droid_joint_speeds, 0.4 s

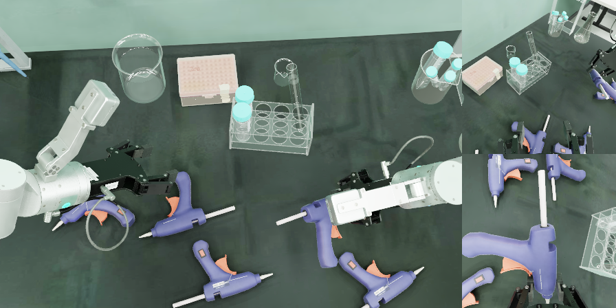R joints 84 57 -102 -99 25 10 42, 441 -114 116, 20 53 -83, 90 23 36, 30. L joints -84 74 92 -108 -80 29 -22, 461 180 237, 44 -68 -58, -73 -65 21, 56. Camera 68 78 1071, 44 -1 -90, -2 -100 0

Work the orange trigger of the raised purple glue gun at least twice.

[0.14, -0.45, -0.10, 0.28, -0.05, 0.43, 0.35, 1.00, -0.11, 0.09, -0.03, -0.07, 0.21, 0.16, 0.21, 0.27]
